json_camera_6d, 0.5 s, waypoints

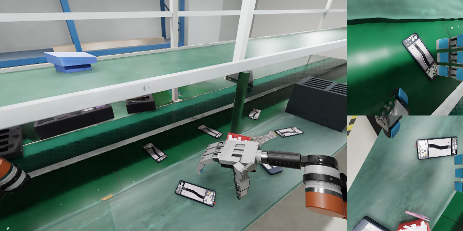R 210 254 624, 26 86 44, 39 32 -86, 141, tips -101 -33 150, -162 -198 128, -135 -219 125, -105 -237 123. L -770 364 595, 2 92 39, -73 28 -63, 91, tips -102 50 143, -126 157 144, -98 175 142, -68 186 140. Base. Camera 649, -2 -85 -52
{"right": {"position": [0.210, 0.254, 0.624], "rotation": [0.881, -0.400, 0.252, 0.392, 0.321, -0.862], "gripper": 0.141, "thumb": [-0.101, -0.033, 0.150], "index": [-0.162, -0.198, 0.128], "middle": [-0.135, -0.219, 0.125], "ring": [-0.105, -0.237, 0.123]}, "left": {"position": [-0.770, 0.364, 0.595], "rotation": [0.688, 0.273, -0.673, -0.726, 0.284, -0.627], "gripper": 0.091, "thumb": [-0.102, 0.050, 0.143], "index": [-0.126, 0.157, 0.144], "middle": [-0.098, 0.175, 0.142], "ring": [-0.068, 0.186, 0.140]}, "base": [0.000, 0.000, 0.000]}

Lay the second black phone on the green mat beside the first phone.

{"right": {"position": [0.209, 0.254, 0.624], "rotation": [0.881, -0.400, 0.251, 0.392, 0.321, -0.862], "gripper": 0.141, "thumb": [-0.102, -0.034, 0.149], "index": [-0.162, -0.198, 0.128], "middle": [-0.135, -0.219, 0.125], "ring": [-0.105, -0.237, 0.123]}, "left": {"position": [-0.805, 0.401, 0.547], "rotation": [0.843, 0.179, -0.507, -0.536, 0.356, -0.765], "gripper": 0.092, "thumb": [-0.102, 0.051, 0.143], "index": [-0.125, 0.156, 0.144], "middle": [-0.098, 0.175, 0.142], "ring": [-0.067, 0.186, 0.140]}, "base": [0.000, 0.000, 0.006]}
